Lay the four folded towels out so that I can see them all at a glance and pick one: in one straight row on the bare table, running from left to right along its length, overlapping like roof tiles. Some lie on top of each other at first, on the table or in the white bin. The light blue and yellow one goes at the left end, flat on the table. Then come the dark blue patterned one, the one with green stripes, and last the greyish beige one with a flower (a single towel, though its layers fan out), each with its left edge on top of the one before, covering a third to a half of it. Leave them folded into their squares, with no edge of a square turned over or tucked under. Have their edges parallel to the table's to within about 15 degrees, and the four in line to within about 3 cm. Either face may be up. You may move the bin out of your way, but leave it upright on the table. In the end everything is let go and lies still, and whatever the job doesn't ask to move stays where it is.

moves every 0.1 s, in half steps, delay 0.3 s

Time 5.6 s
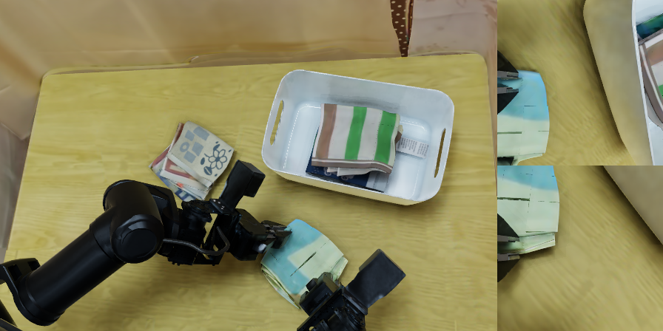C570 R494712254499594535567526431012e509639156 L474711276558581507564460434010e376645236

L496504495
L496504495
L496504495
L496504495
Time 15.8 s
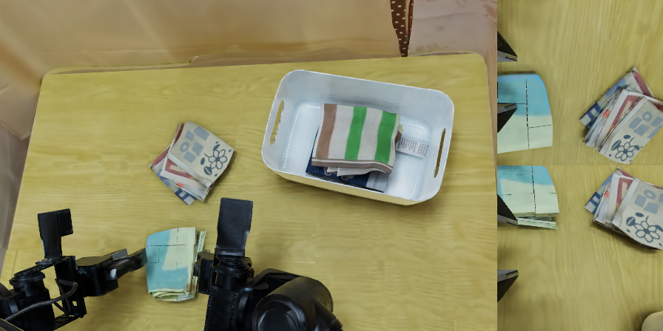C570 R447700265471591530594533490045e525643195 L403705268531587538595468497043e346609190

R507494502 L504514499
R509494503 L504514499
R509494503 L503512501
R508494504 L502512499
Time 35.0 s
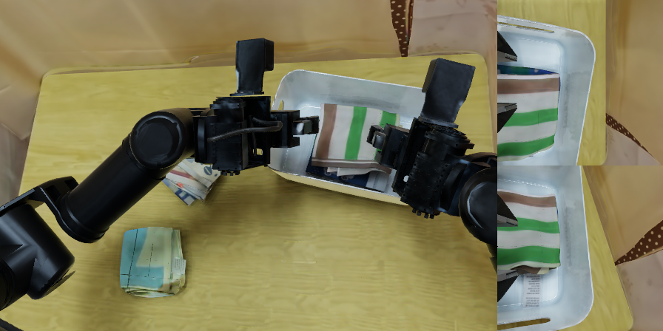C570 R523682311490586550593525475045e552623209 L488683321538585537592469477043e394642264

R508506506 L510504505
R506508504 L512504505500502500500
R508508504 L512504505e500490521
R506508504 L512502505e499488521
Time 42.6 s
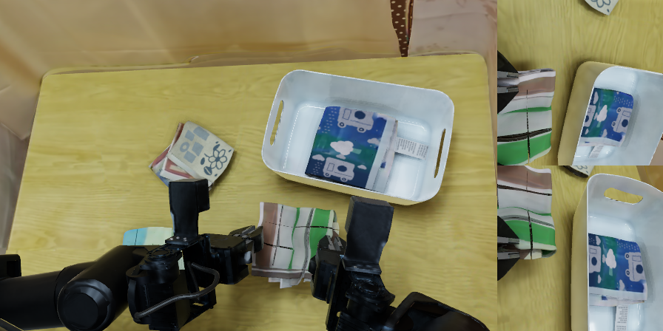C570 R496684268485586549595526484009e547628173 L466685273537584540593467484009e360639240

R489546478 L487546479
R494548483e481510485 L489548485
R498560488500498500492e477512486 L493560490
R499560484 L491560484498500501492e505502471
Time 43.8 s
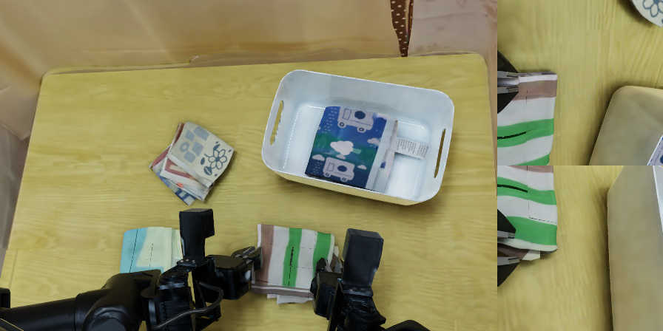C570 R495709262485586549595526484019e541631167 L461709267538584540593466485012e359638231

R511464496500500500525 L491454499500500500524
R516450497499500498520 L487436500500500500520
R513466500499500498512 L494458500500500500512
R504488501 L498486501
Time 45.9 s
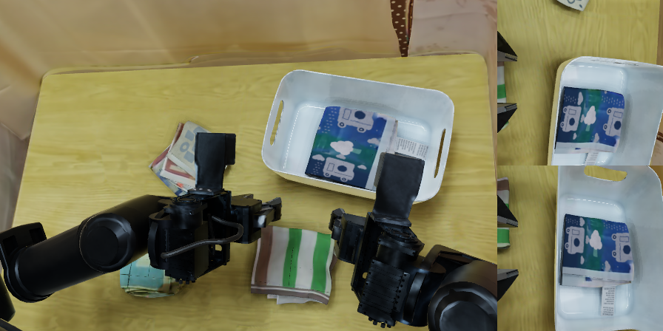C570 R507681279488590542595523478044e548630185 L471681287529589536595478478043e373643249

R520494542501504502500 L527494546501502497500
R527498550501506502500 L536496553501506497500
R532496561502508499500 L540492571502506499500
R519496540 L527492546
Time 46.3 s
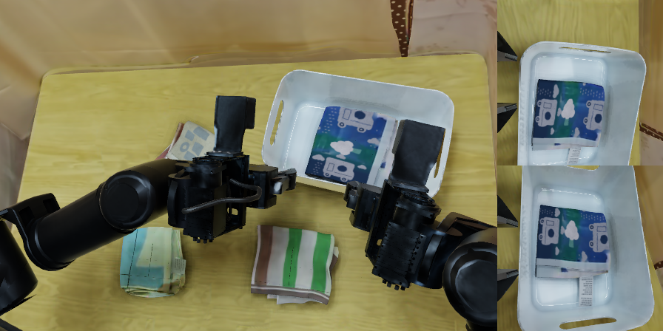C570 R513680288490590543594522475044e547630193 L477680298530589535594478475043e381642258

R517496541500502500500 L527494546
R525502551500504500500 L536500553501504497500
R529498556503506501500 L536496560502506499500e534474554
R517498539 L524496541e520478544
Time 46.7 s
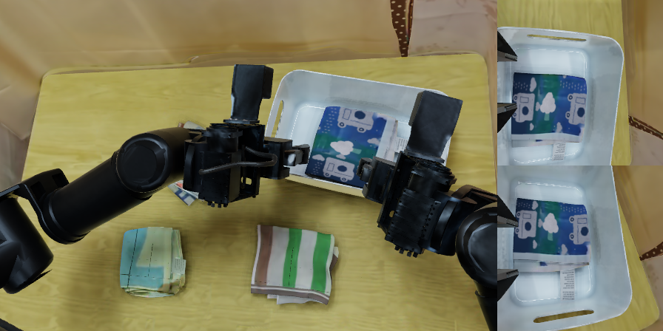C570 R518680297492590543593522471044e547630200 L483680308531589534593478472043e387640266

R512510530 L521508531
R509520527 L517520526
R509520522 L514520523
R506516519 L512514519
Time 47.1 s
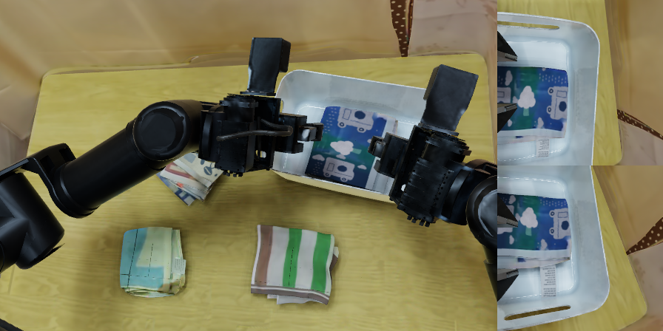C570 R523680306493589544592523469044e547628207 L488680317533588533592478469043e392637273

R505514515 L511512515
R502512512 L511510513
R501508510 L509508510e503488516
R501508510 L509506508e501488516
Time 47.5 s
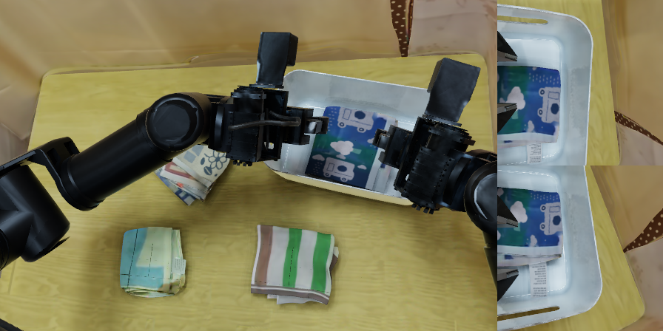C570 R525684310493589544592523469044e546628210 L490684321532589533592478469043e395636276

R501508510 L506506511
R501508510 L505506509
R501506510 L505506509500502500500
R501502508 L506502506
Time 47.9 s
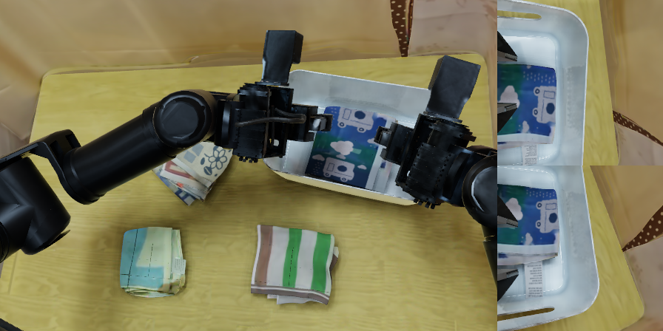C570 R526686311493589544592523469044e546627212 L492686323532588533592478469043e396634278

R499500504 L505500503
L506498500
L504500501
L504498501
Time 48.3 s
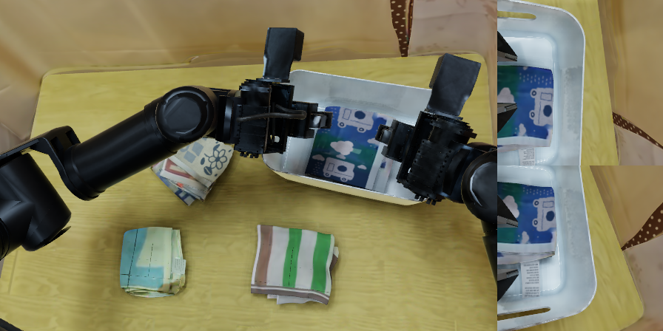C570 R526687313493590544592523469044e546627213 L492687325532589533592478469043e396633279

hold
hold
hold
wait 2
R498530501500502500500 L502530499
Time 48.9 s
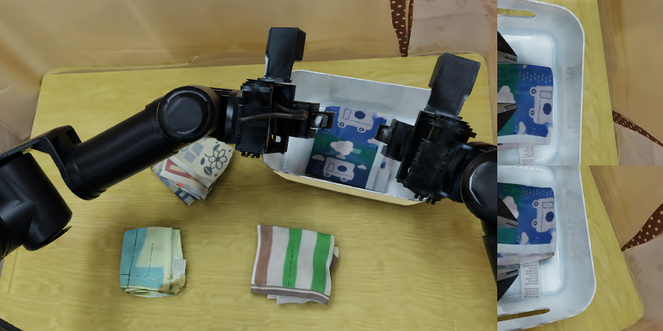C570 R526687313493589544592523469044e545627213 L492687324533589533592478468043e397633279

R496560499 L502560499
R493558492 L498556494
R493550492 L498548494
R497544497497502499500 L503544497
R496544493 L499544496
R494536496 L499536496500500500500
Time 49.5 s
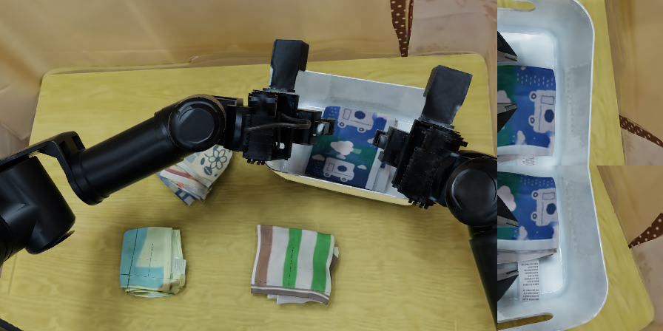C570 R526696313493589545592523468044e544629213 L493696325533588533592478468043e398634278

R497528497 L499528498
R497522497 L499522496
R499518496 L499518498
R499516498 L499516498e499494509
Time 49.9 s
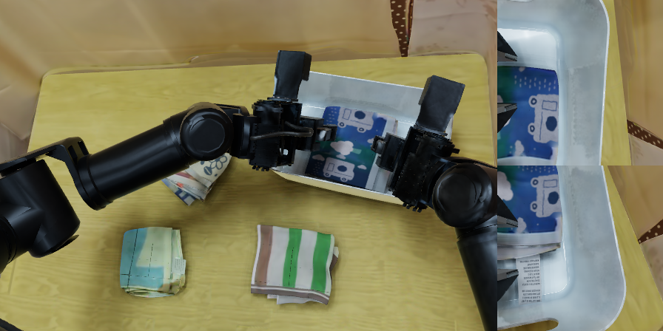C570 R525703313494590544592522467044e542630214 L493703325533588534592478467043e400635277

R499516498 L499514498e499494511
R497514499 L498512501
R497512499 L497512503
R497510499 L499510503
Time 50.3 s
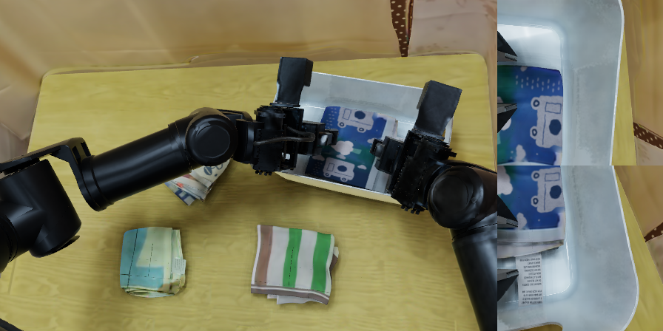C570 R525707313494590544592522467044e541630214 L494707324533588533592478467043e400635277

R499506498500500500460 L501504502500500500460
R499502498500500500460 L502500499500500500460
R499502498500500500470 L500500500500500500470
R495502497499500503489 L501500497499500498489
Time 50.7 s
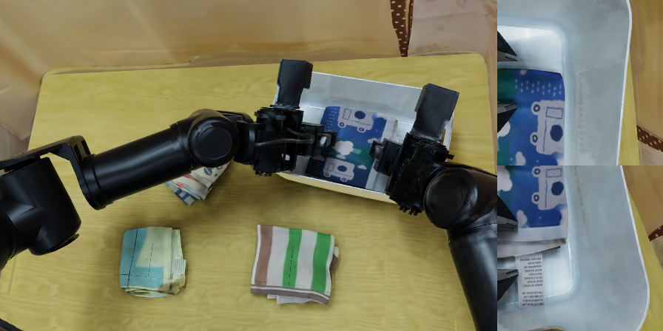C570 R525709313494590544592522467037e540631215 L493709324533588533592478467037e401634277

R495502497499500503491 L501500497499500498492
R499502498500500500492 L501502497499500498492
R502500499500500500492 L499502498500500500492
hold
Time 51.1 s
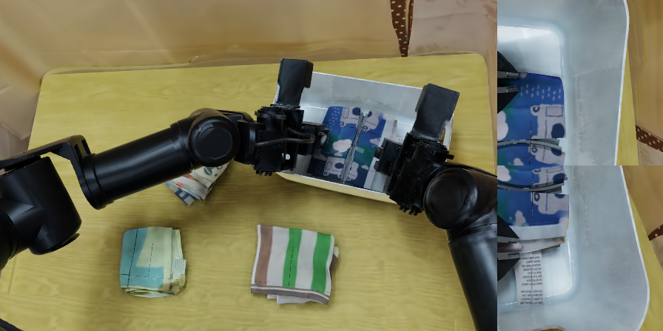C570 R525709313494590544592522467010e540631215 L493709324533588534592478467009e401634278

hold
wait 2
R496470501 L502470499
R492438502 L508440498498498501492
R494408508 L511408501
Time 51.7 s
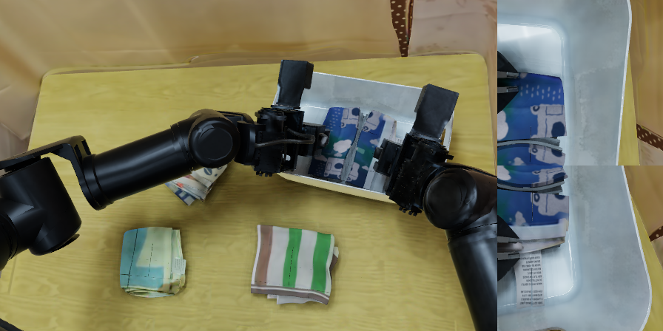C570 R525709313494590544592522467010e540630215 L494709324533588533592478467009e400634278

R498396507 L508392506
R502392508 L507388508
R502390508 L508388506
R492392502 L497390499
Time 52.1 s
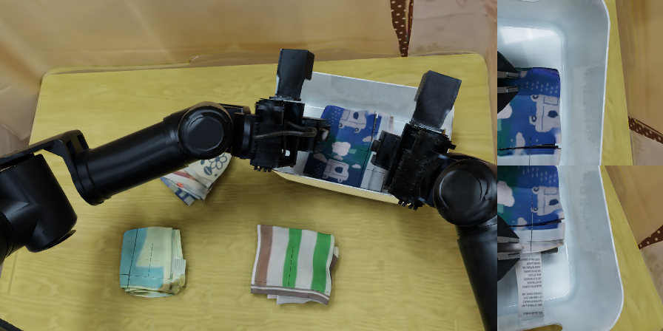C570 R523696312493590542592522467010e542629214 L494697322532589532592479468009e399633279

R482394495e494502506 L486392494
R487438498e491506505 L489436499
R493480504 L499476504
hold
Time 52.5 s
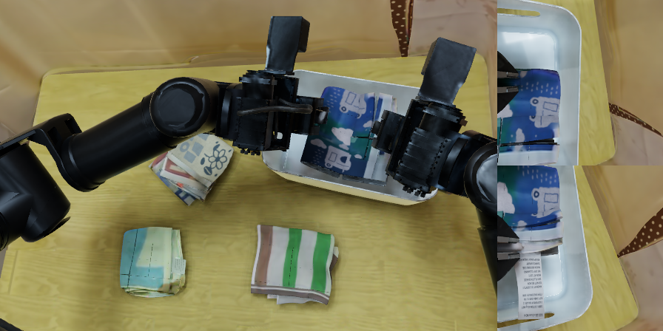C570 R522675312494590542592522467010e544628214 L493675322532589532592478468009e397631282

hold
hold
R475498487501498502492 L474496485502498499492
R452496474501494504492 L450492470501496497492
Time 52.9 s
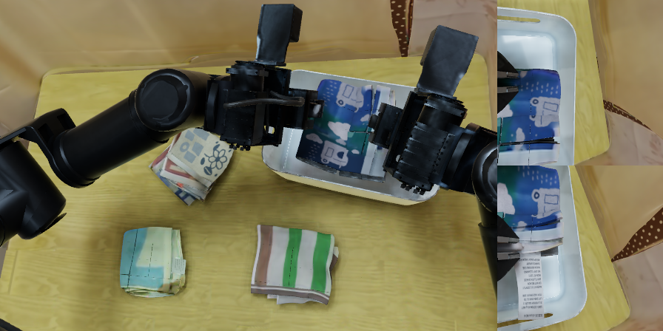C570 R521670312494590544592523467010e543628214 L493670322533589533592478468009e395631282

R436496466501492504492 L438496459497494499492
R459498477 L460498473
R457498476501496504492 L462498472500496500492
R448496470501496504492e500506479 L449496466e441496486
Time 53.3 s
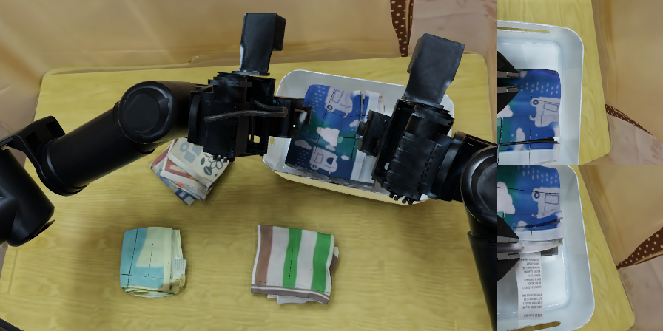C570 R515669309492589544592524469010e542630212 L486669318533588534593478469009e389632280

R436496464500494506492e501506477 L438498459500494500492e429492483
R463500476 L460500473
R463502476501494502492 L463504470498498501492
R452502469501494502492 L450502463500494500492
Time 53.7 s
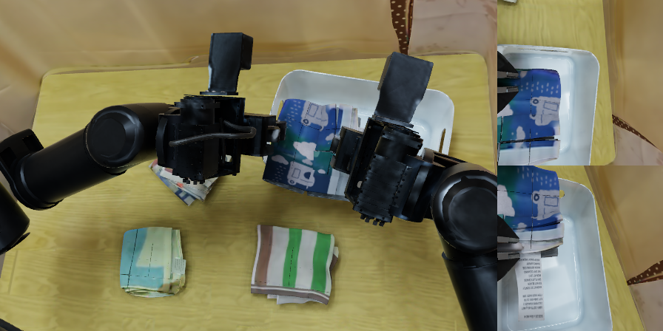C570 R505668303488589545592527472010e541632209 L476667312532588535594477473009e379633276

R438504463501492504492 L438504459500492500492
R459502477e505500488 L460504473e454484488
R459504477499496503492e507498489 L460506475500496500492e453480490
R453504471501494502492 L449504466500496500492
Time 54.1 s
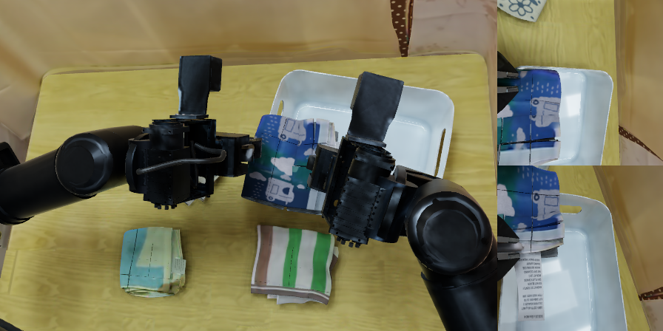C570 R496668298485588544593528476010e539634206 L467667305530588536594477476009e368632272

R438506465501492504492 L440508456498494501492
R458506476501494504492 L462506472
R458506476499494504492 L462508472500496500492
R451508472501494504492e495504491 L450508468502494499492
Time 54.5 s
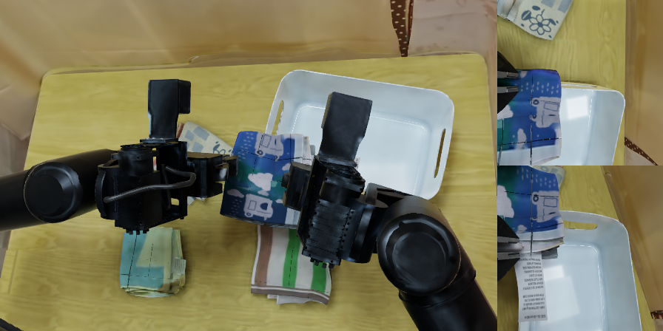C570 R487668293481588544593530480010e539635203 L457668299529588537595477480009e358628268

R436510466501492504492e492506488 L438512457501494502492
R460508475 L462510472
R461512477499496503492 L462514474498496501492
R452518474499496504492 L451518472500494500492
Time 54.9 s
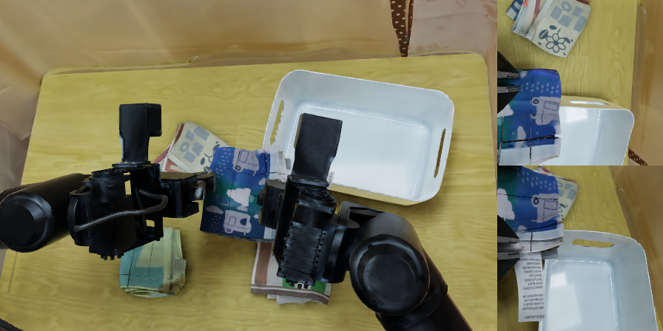C570 R477670288477587544593533484010e536637200 L448669293528588539596477483009e348624262

R436524466500494506492 L439526461499494503492
R459514477 L462518472
R461518477499496504492 L462522474
R453526477501496504492e486508488 L454528475502496499492
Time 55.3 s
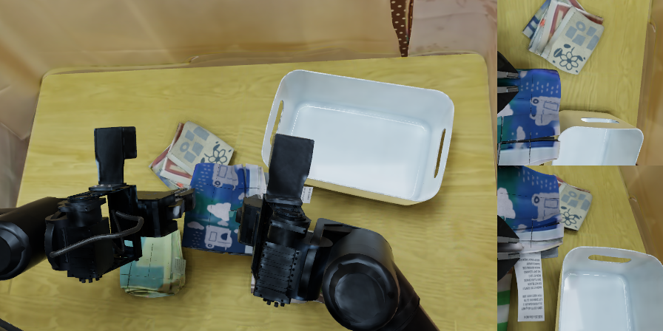C570 R469673283475586543593534487010e533639198 L439672287526588539596477487009e339617258

R441536468499494504492 L440540465
R461524477 L462528472
R462524479 L460528473497496503492
R453530477499498503492 L452530474
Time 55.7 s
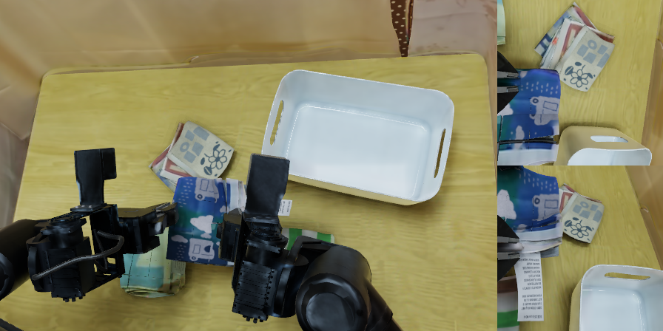C570 R460678279471585544593536490010e530641195 L430677282526588541597477489009e333609255

R441536467497494505492 L440542463499496503492
R464524478 L460528473
R464526478499496504492 L462530472
R455534479 L454534475500498500492
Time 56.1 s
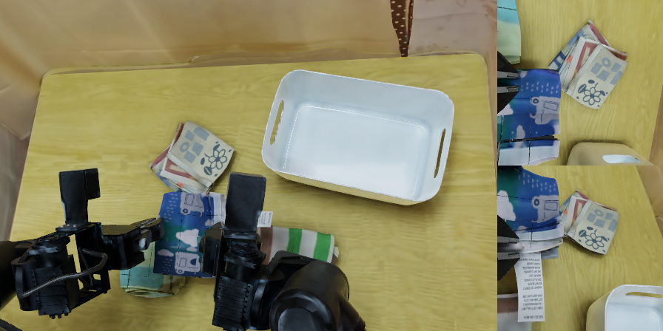C570 R451683274469585543592537491010e525643193 L421683277524588541597477491009e329602254

R448540469497496503492 L442542464499496504492
R462552472497496505492 L456552468
R481564479 L469564474
R497546484 L483542487
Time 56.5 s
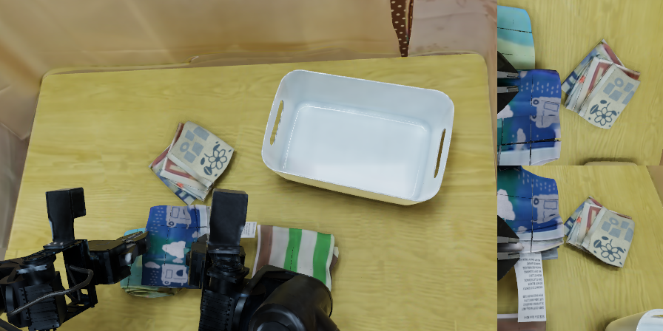C570 R444689270467584542592539494010e522644190 L413689272523588542597478493009e327598253

R505542490 L496534493
R513554496 L505538496
R519560494 L510534497
R517552494 L514522498
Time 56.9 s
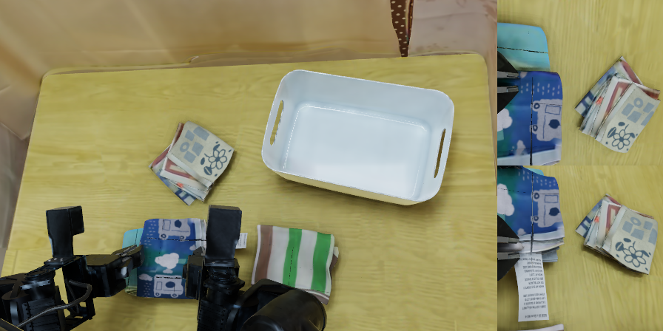C570 R440699267464584541591541495010e520644188 L407699269521589541598479494009e327601249

R510528499500500500514 L510510499499500498514
R504508499 L504504499
R500498500500500500506 L501500497500500500506
hold
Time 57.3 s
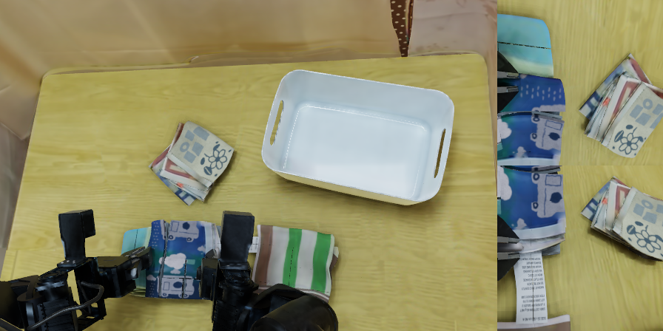C570 R442709266465584541591541495010e521644187 L409704268521588541598479494010e328605245

R504478499500498500509 L499484498500500500509
R506458500500498500511 L496468499500500500511
R512436505502500499523e505498490 L490452501500500500523
R514422504502502499517e505498488 L488444502500500500517
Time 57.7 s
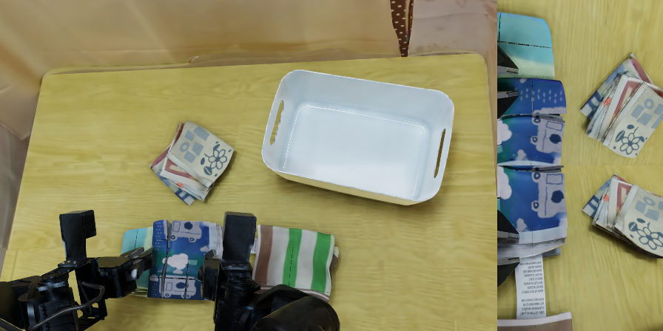C570 R443709266464584540591541495020e521644187 L409704268522589541598479494020e328605246

R507450502503502501510 L492464501500500500510
R503486501 L496488499
L497500499e497498490
Le497500490
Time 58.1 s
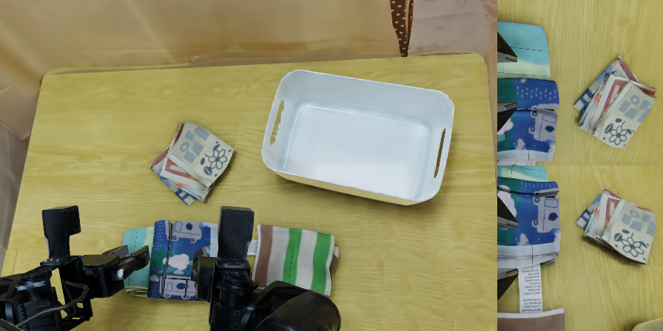C570 R444697266465584541591541495043e522644186 L407695268522588541598479494042e326599250

hold
hold
hold
hold
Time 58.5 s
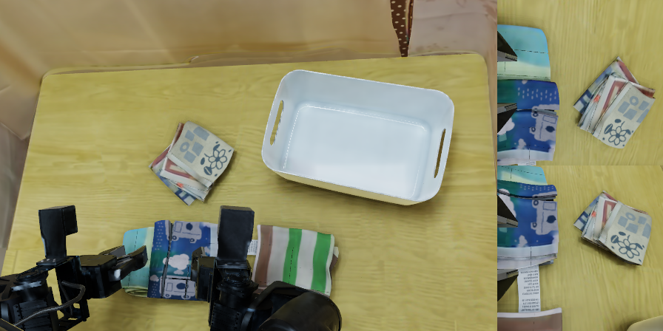C570 R445696266465584541591541495044e523644185 L407694268521589541598479494043e326598250

R528500497499502498500 L530500501501502497500
R557500494 L561502499501504496500
R568502497499504496500 L571502504500502494500
R570502496499506496500 L571502504502502493500
R570500494499506498500 L573502504502504493500
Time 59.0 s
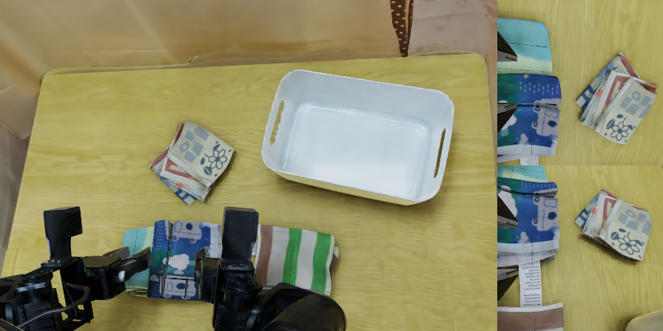C570 R448696265465584541591541494044e525643184 L411695267523589541597478493043e327600248

R569500492501504496500 L568502501500504494500
R569500492501504496500 L569502505502504493500
R570500494499506498500e531478473 L572502502502504493500
R568502495499506496500e526480475 L570502501502502493500e541554472
